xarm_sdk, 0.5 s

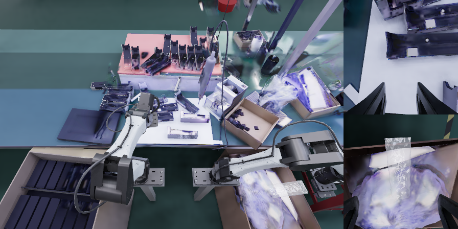R -24 -604 10, 1 -12 -99, -100 -8 0, 97. L 246 148 99, 46 3 -89, 8 -100 1, 39. Camera -197 44 843, 54 -2 -84, -1 -100 1
right.set_servo_cartesian([-24.2, -603.6, 9.5, 179.9, -7.0, -85.4])
right.set_gripper_position(843)
left.set_servo_cartesian([245.6, 148.0, 98.5, 179.3, -27.5, 4.7])
left.set_gripper_position(334)

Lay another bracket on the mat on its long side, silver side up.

right.set_servo_cartesian([-24.2, -603.5, 9.6, 179.9, -7.0, -85.4])
right.set_gripper_position(847)
left.set_servo_cartesian([259.2, 161.5, 106.7, 179.9, -39.4, 6.4])
left.set_gripper_position(343)
